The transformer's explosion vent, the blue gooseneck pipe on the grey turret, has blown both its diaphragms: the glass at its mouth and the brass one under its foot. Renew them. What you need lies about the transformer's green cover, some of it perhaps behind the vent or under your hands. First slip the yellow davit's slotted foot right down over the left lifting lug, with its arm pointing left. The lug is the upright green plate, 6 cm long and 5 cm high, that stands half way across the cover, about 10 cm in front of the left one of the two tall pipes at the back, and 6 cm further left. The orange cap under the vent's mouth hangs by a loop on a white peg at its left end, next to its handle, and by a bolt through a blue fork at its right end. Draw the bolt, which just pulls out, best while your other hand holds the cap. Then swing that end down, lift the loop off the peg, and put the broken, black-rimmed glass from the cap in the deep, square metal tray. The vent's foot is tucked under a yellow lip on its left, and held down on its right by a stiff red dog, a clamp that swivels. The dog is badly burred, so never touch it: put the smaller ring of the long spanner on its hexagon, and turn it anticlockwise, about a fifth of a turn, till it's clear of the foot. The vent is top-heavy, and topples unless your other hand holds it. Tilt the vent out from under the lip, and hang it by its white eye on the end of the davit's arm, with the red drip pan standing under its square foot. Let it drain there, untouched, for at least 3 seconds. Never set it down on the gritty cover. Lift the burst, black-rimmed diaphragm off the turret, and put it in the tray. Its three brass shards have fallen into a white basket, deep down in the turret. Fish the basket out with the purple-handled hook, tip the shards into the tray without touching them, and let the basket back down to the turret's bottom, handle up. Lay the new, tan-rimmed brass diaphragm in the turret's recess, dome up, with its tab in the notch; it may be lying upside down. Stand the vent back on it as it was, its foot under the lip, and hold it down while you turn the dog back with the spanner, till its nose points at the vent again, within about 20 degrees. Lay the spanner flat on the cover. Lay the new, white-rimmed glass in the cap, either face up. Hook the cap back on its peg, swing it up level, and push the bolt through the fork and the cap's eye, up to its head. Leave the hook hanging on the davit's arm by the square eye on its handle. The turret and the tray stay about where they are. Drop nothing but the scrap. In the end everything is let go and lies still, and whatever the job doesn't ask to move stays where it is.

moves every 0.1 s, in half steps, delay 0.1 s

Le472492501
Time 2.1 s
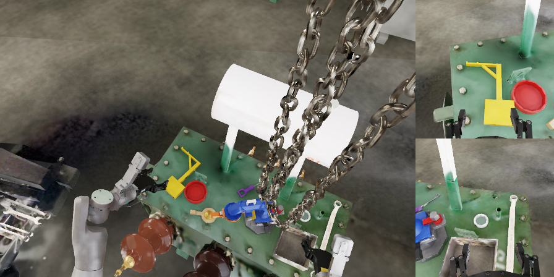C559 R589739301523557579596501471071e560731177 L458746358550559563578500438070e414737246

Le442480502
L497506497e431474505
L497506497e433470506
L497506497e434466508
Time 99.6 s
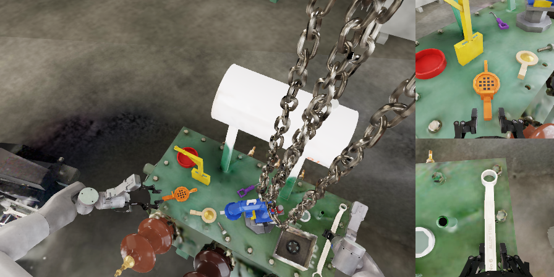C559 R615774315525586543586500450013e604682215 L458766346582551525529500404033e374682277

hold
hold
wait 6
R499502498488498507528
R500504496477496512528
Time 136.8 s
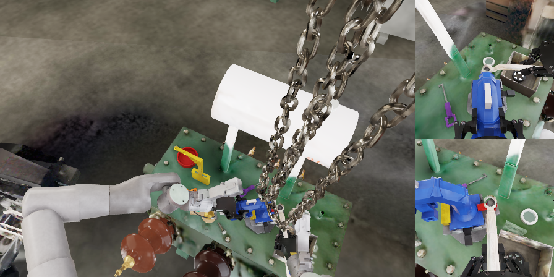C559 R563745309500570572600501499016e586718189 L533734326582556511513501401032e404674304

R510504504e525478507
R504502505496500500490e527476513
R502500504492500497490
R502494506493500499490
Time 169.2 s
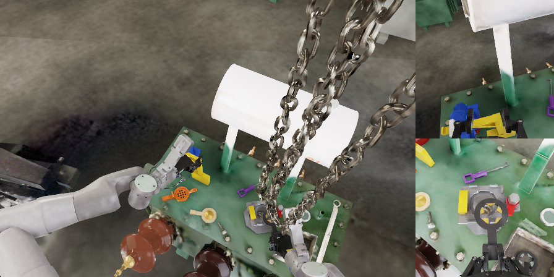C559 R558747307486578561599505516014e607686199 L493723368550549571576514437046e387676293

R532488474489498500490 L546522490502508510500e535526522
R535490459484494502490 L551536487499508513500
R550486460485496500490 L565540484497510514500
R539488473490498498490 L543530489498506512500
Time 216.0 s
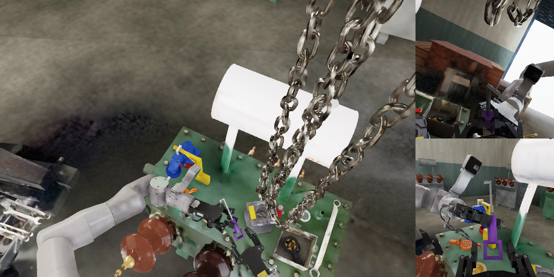C559 R525727303452494587588493548046e600701187 L523719308590487459457455421015e402706291

hold
hold
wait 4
R500500500500500500460
R500500500500500500460
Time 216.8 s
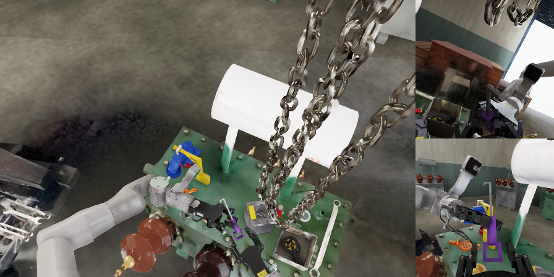C559 R525727304452494587588493548040e600701187 L523719308590487459457455421015e402706291

R500500500500500500467
R500500500500500500473
R500500500500500500473
R500500500500500500473
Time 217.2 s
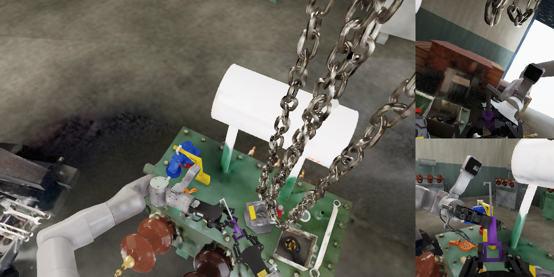C559 R525727304452494587588493548028e600701187 L523719308590487459457455421015e402706291

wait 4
L502500499500500500540
L502500499500500500540
L500500500500500500540
L500500500500500500529
L500500500500500500516
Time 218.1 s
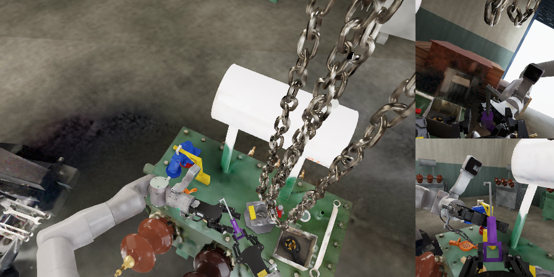C559 R525727304452494587588493548028e600701187 L523719308590487458457455421058e402706291

L500500500500500500507
hold
hold
hold
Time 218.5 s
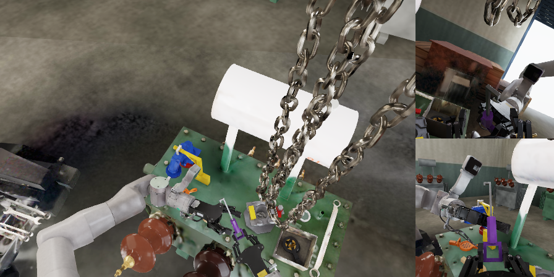C559 R525727304452494587588493548028e600701187 L523719308590487458457455421069e401706291

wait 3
L476508514503502501500
L449516528506504504500
L445520536508500508500
L467528529517504515500
L481540523525510520500
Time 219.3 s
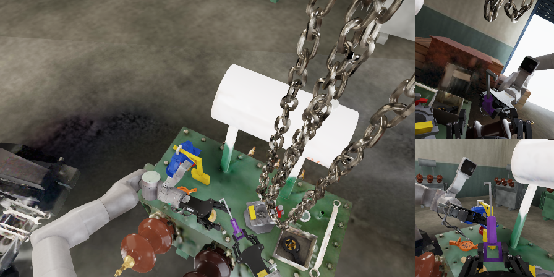C559 R525727304452494587588493548028e600701187 L515723312589492455457457421069e400703292

R506526504485502495490 L488538522526510522500
R512552508469506489490 L491538521527510523500
R514560507466506486490 L491538521529512523500
R514558507466504486490 L491536521528512521500
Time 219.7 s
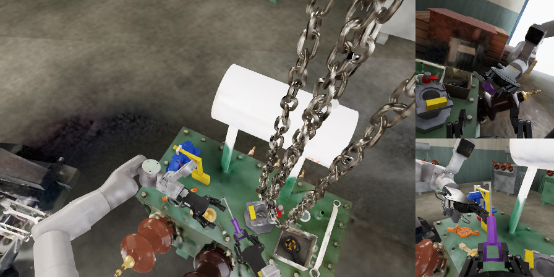C559 R526735305454509588589496546028e600700188 L511732315585516449456466417069e402699296

R515558509466504486490 L491536521528512521500
R513554510466506486490 L491538519529512523500
R511554511467506488490 L491538519527512523500e516464524
R509552511469504487490 L491536519527512523500e516462524
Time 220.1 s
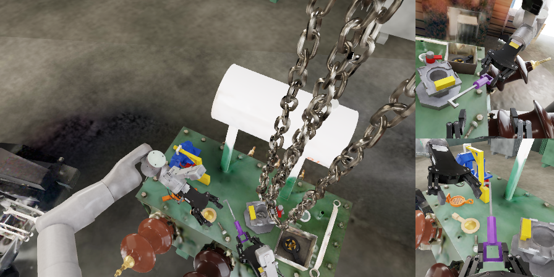C559 R530749306460537584590499543028e601699191 L509740319575540448454476415069e405695300

R515554515468506485490 L490540524530512525500
R515554515469506487490 L491538521529512523500
R513554516469504487490 L491538521528512521500
R515558515466506486490 L492536518528512521500
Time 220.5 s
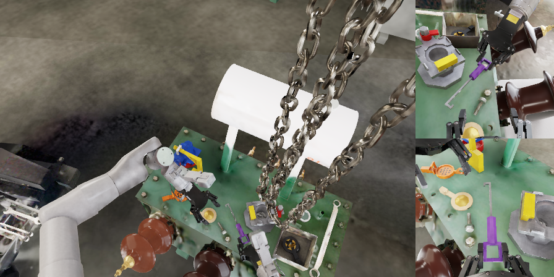C559 R533762308468561572592500540028e600701198 L506749323562562452449485415069e409689303

R508554514479504491490 L492536518528512521500e518466518
R500546511494500496490 L494534516525512520500e520464516
R500538500 L493522514517508515500
R497518497 L496520510516506513500
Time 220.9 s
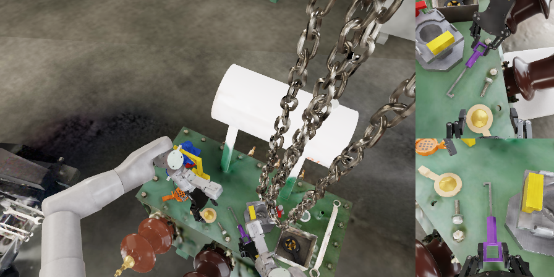C559 R535772310473572565592500538028e597704205 L504756327548578460444493417069e412684306

R497506499 L493526514520508516500
R497504499 L496524510517508515500
R498504496 L500512506509504507500e512478508
R498504496 L500510504509504505500e509476507
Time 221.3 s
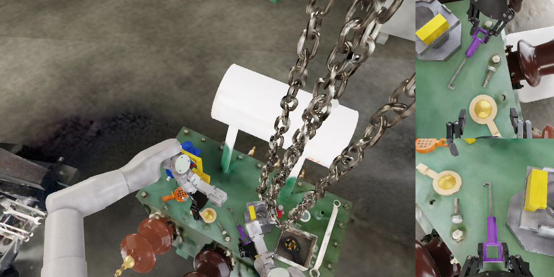C559 R534773310473572564592500538028e596704205 L503761329539586468441496419069e415682307

R498504496 L493512509512506508500
R498504496 L497512508509504507500
R498504496 L499510507509504507500
R498504496 L498512505509504507500
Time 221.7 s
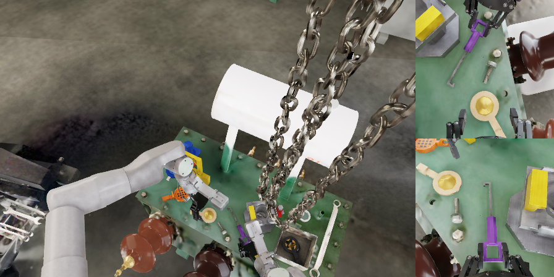C559 R534773310473572564592500538028e596704205 L502763330534590472439498420069e416679308

R498502496 L500510504509504505500
R499502498 L498510505507504506500e513480505
L500504504e510482504
L498500505
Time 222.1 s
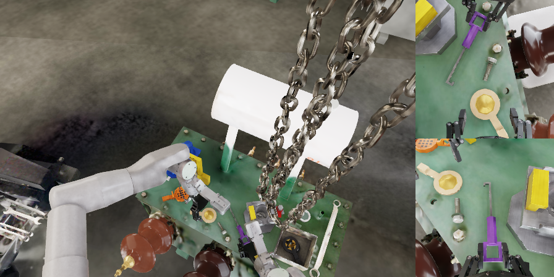C559 R534773310473572564592500538028e596704205 L502765331530592475438500422069e418678309

L500500504
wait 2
R502502499498502501520 L506520500
R502502499498502501520 L512540497
R500500500500500500517 L510550492
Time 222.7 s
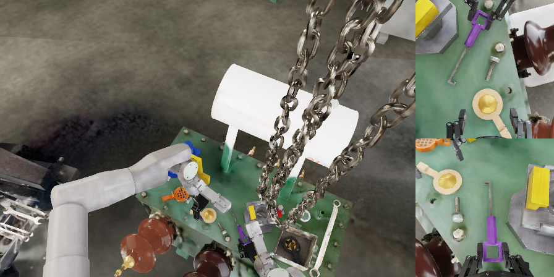C559 R534774309473572564593501538036e596704205 L503767331530592476437500422069e419678309

R499496503 L508546492
R501484497 L502528495
R503474492 L499512498
R507468495
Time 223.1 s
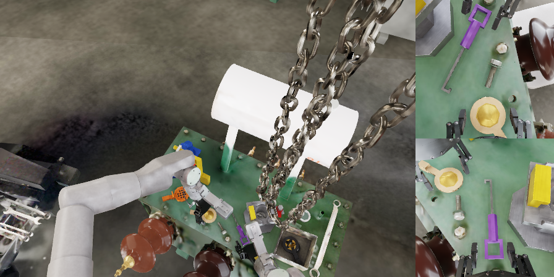C559 R534773308473573563592501538046e597704205 L504774330530592476437500422069e422681309

R508472499
R506476500
R504480500
R504480500 Le503488503
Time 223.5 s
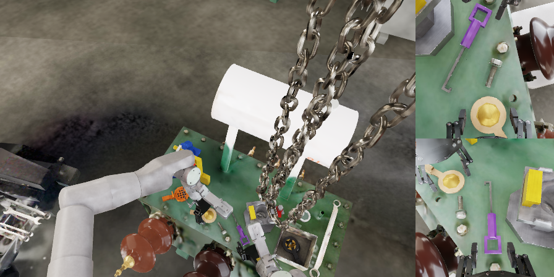C559 R535769307473573563592501538046e598702203 L504774330530592476437500422069e422681309

R504480500 Le503488503
R504480500
R503482501 L503496501
R503488503
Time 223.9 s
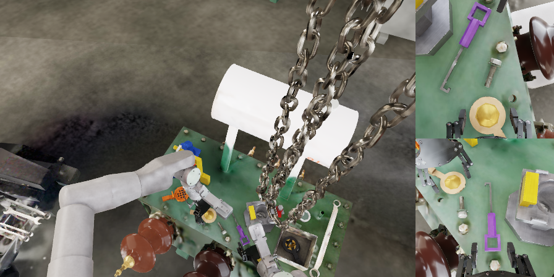C559 R535767306473573563592501538046e599701202 L504775330529593476437500422069e423680310

R504492505
R502494506
R502492506
R502492506
R502494504
R502494504
R502494504
R500494504
R500494504
R500494504
R502494504
R502494504
R499496503
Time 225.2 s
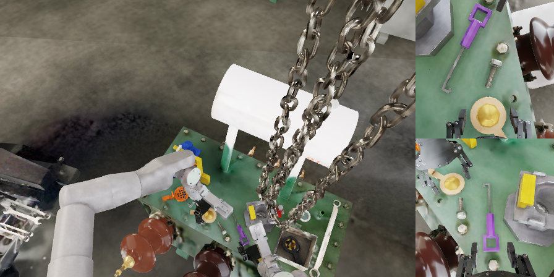C559 R536766306473572564593501538046e599701202 L504774330530592476437500422069e423680310

hold
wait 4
L500500500500500500460
L500500500500500500460
L500500500500500500460
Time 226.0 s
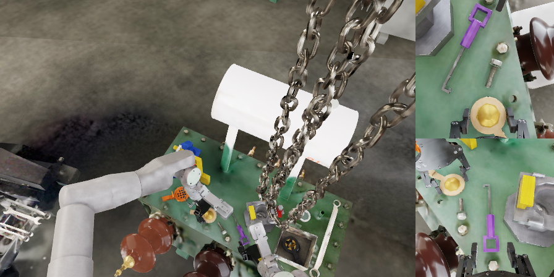C559 R535766306473572564593501538046e599701202 L504774330530592476437500422057e423680310

L500500500500500500460
L500500500500500500460
L500500500500500500460
hold
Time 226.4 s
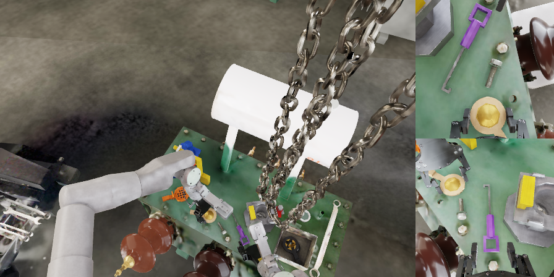C559 R535766306473572564593501538046e599701202 L504774330530592476437500422056e422679310

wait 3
R500500500500500500479 L497470503505496496490
R500500500500500500479 L496440506510490492490
R500500500500500500487 L497452508508492492490
L495470509511490491490
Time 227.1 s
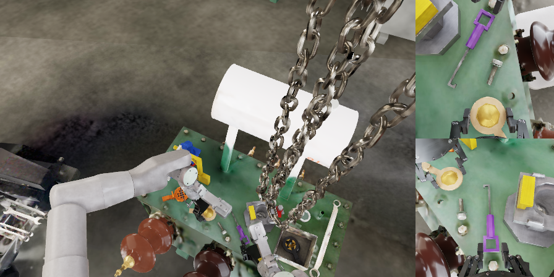C559 R535766306473572564593501538027e599701202 L503768331533592481440505420056e417677309

L490476513516482487490
L488474514517480484490
L488476512517480484490
L486480508517480484490
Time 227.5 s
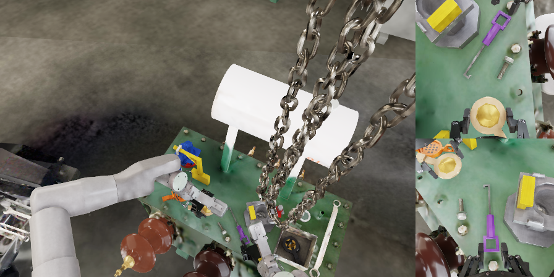C559 R535766306473572564593501538026e599701202 L502762334543590497452520414056e406675306

L486480508517480484490
L486480508517480484490
L486480508517480484490
L489492500488456486490
